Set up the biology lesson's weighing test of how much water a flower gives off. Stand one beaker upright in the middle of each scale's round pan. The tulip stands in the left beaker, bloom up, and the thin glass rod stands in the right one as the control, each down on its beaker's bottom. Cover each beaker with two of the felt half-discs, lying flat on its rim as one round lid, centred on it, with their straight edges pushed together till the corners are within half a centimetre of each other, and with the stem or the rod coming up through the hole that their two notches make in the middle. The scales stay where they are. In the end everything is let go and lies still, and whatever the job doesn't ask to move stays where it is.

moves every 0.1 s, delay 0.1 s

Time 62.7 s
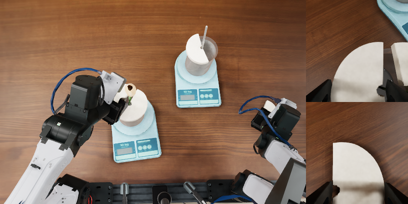C573 R611721309537575555586494450055 L475683307538573557586495449056

hold
hold
L500498500500500500504
hold
hold
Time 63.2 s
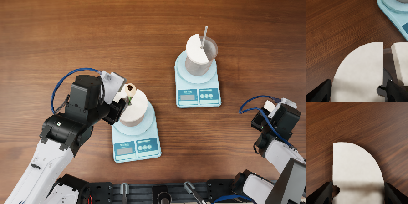C573 R611721309537575554586494450055 L475683307538573557586495449059

L500498501
L500498501
L500498501
R500491500504500498490 L500490501503500499500
R500481500509500496490 L500483501505500498500
R500463505514499493490 L500469502510500496500
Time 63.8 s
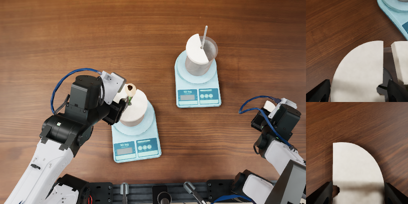C573 R611719309538573556586494450055 L475683307538573557586495449059

R499451509516498492490 L501457503514499495500
R492440524515493494490 L495456508514497496500
R485433537513488496490 L488462512511495496500
R474426553513483497490 L481476515506496498486
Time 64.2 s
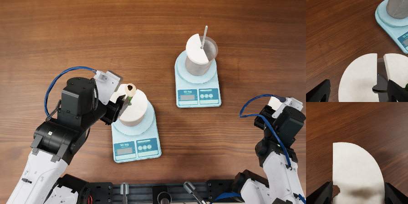C573 R609704313539564566588495453055 L474672308540564566587497450059

R466423560514479498490 L477486517503498499486
R455431559511476500490 L481492516501506501466
R449439557508475501490 L486498514500513502473
R441447556506473501490 L492503511499517502475
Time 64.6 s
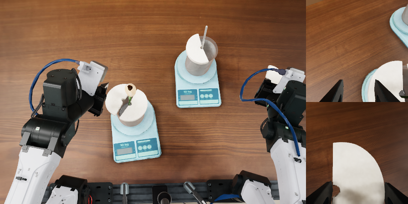C573 R596682332524557579596496474055 L464671314536564567589498455019

R437450554505472501490 L496505509498518501487
R431461551500472500490 L502513505496515500490
R427469549497472499490 L506518503495512499500
R433489542492475497490 L511520498494509498500
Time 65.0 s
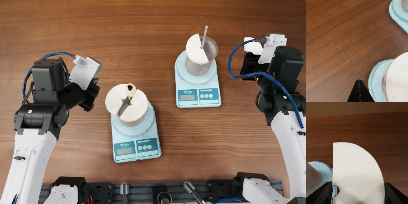C573 R574670349500559581600496503055 L462676316542569558583496445000

R442505534488478495490 L512522495493508498500
R460515523490485496490 L512519493494507498500
R472516518494490498490 L512519492494506498500
R484507511498494500490 L511515492495506498500
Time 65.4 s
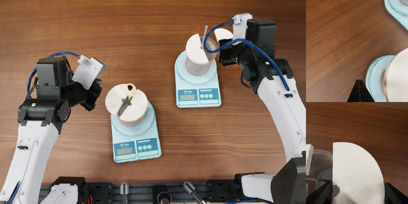C573 R559677357490571569597493521055 L463680316544572554581493442000

R489499508501496501490 L510512493496505498500
R491493507502497502490 L508510494497504498500
R491492507503497502490 L508509494497504499500
R491492507503498502490 L507509494497504499500
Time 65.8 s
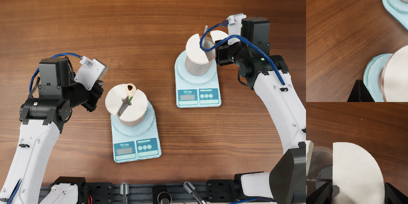C573 R559678357490572568597492523055 L464680315545572553581492441000

R491494506503498502490 L507509495497504498500
R493495506502498502490 L505508495498503498500
R496497504 L504505497
R498498502 L502501499
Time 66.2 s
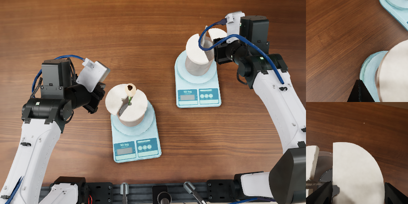C573 R557677358487571569597493525055 L465683314547573549579489439000

L501498501
hold
hold
hold
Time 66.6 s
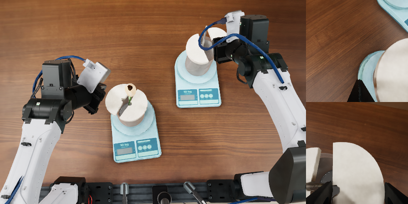C573 R556676358487571569597493525055 L465683314548573549578489439000

R498502501500499500490 L501499500
R495505501499499500490 L502500499
R492511501497498499490 L504500498500501501500
R491516500496497499490 L505500496500502501500
R495514500496498499490 L505500496
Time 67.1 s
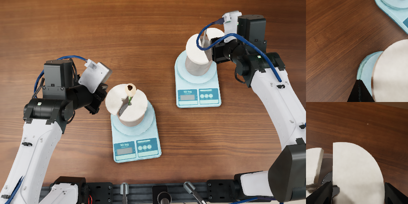C573 R554680359486573567596494527055 L467683314549573548577489437000

R498512499497499499490 L505500495500502501500
R499507499 L505500494
R499505499 L505500494500502501500
R500504499 L505499494
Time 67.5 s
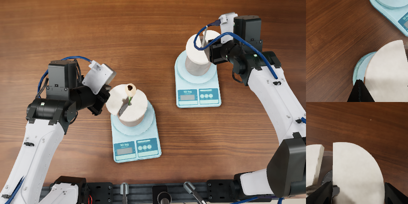C573 R553681359486574566596494528055 L470683312551573546575489434000

R500504499 L504498494501501500500
R500503499 L503498494
R501503499 L502498495501501500500
R501503499 L501497497
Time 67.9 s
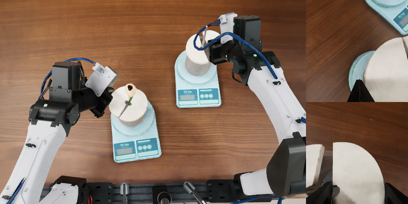C573 R553681359486574566596494528055 L471684311552573545573489433000

R501503499 L500497498
R501502499499500500514 L500497498
R500502499 L500497498
R501502499500500500496 L499497498
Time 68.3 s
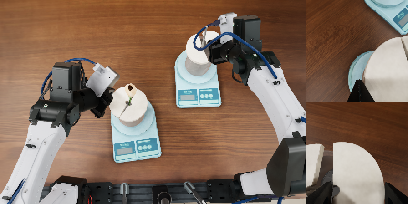C573 R553682359486574566596494528067 L471683311552573545573489433000

R501502499500500500487 L499498498
R500502499499500500494
R501502498
R501502499
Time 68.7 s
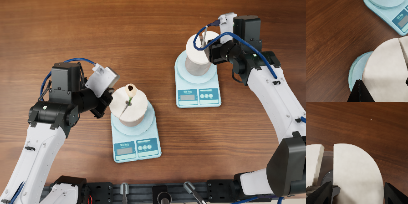C573 R553682359486574566596494528055 L471683311552572546573490433000

R500502499
R500502499499500500504 L495498503501498500500
R501502499 L490495506501496500500
R501492499502500500500 L483489503502494500500
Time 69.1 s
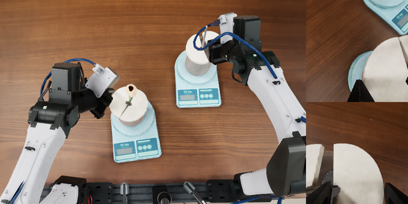C573 R553682359486574566596494528058 L471683311552572546573490433000

R500481500505500501500 L477483501503493500500
R502466500509500501500 L475474490504495500500
R503450501513501502500 L476468481504498500500
R515448505513503502493 L477461477506500500500
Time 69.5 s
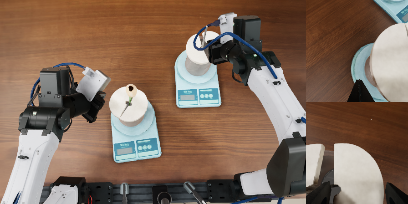C573 R553679359485572567596493528058 L464681304548575545578487438000

R526454509512505502493 L478458478509501500500
R535471514507504502460 L482463483509502500500
R536483515503500502460 L486468488508502500500
R524498513499497502467 L492476497507502500500
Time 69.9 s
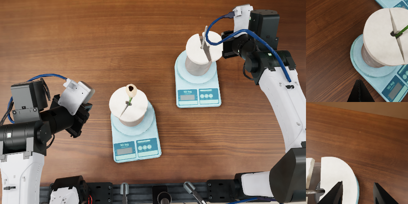C573 R564670362487567573597494523015 L457672294548574547578488439000

R513516510496496502485 L496482503506502500500
R500526504494496501500 L498486505505501500540
R493525501494496501500 L497488505504500500540
R490518498495496501500 L497488506504500500540
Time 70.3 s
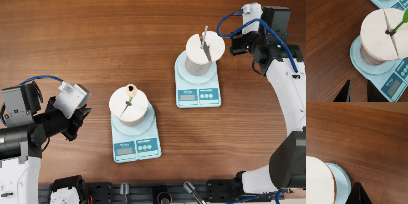C573 R566677365484572568597497526000 L457671294550572548577489437039

R489516496496496501500 L497488506503499500521
R490511496497497500500 L498492504502500500512
R493507497 L498497503
R496506498 L499500502
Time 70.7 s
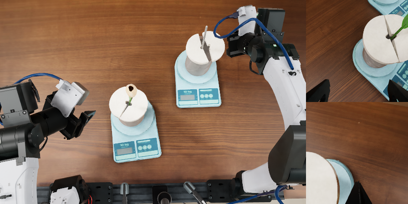C573 R564680364482573565596498528000 L456668295549571550577491437060

R498505498
R498504498
R497504498
R498503498
R498503498
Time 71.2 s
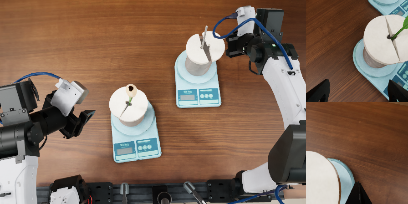C573 R564681364482574565596498529000 L456668295549571550577491437060

R500502499
R500502499
hold
hold
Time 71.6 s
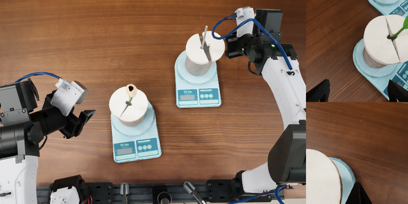C573 R564682364482574564596498529000 L456668295549571550577491437060

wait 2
R498500500
R496500499
R493499498500498500500
R492499498
R492498498501498500500
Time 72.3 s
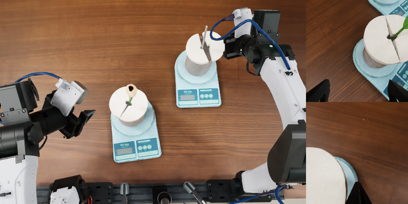C573 R562682363481575564595498530000 L456668295549571550577491437060

R491498498
R490497498501498500500
R490494499502498500500
R492493499502498500500
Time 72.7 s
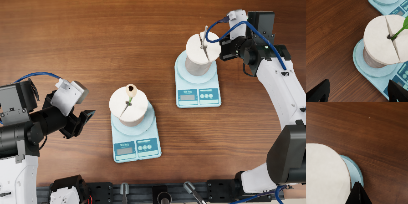C573 R558683362479575562594499533000 L456668295549571550577491437060

R494493499
R497493500
R499493500
R500493500
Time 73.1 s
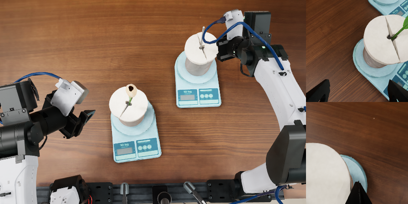C573 R556683362478575562594499535000 L456668295549571550577491437060

R500493500
R505491501
R509489503503502500500
R516483500504504500500
R521478497504505500500
R523469483505504500500
R521463470505503500500
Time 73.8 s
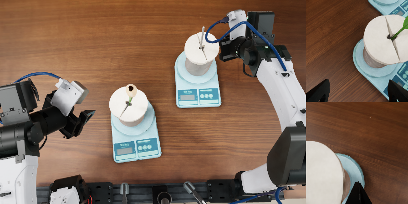C573 R560681360480576562595499532000 L456668295549571550577491437060

R517459461505501501500
R514460460505500501500
R512468467504500501500
R509475474503500500500
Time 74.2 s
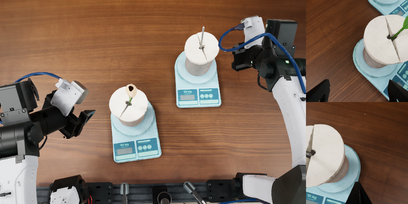C573 R565670347481574565595498530000 L456668295549571550577491437060

R506485485
R504492493
R503495497501500501540
R504496498501500501540
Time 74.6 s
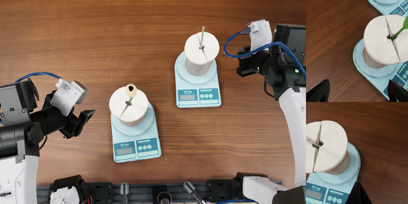C573 R566667344481574565595498531017 L456668295549571550577491437060

R504495498501500501540
R503495499502500500521
R502495499502500500511
R501495499
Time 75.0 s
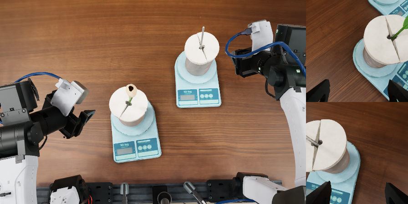C573 R566667343481573565595498531059 L456668295549571550577491437060

R501497499
hold
hold
hold
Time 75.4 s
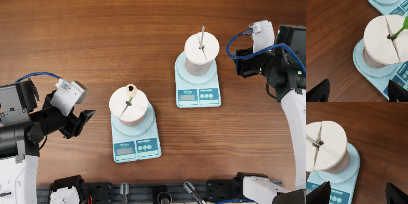C573 R566666343480573566595498531059 L456668295549571550577491437060

hold
hold
hold
hold
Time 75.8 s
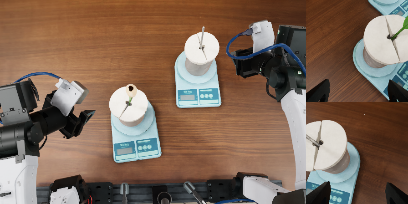C573 R566666343480573566595498531059 L456668295549571550577491437060

hold
hold
hold
hold
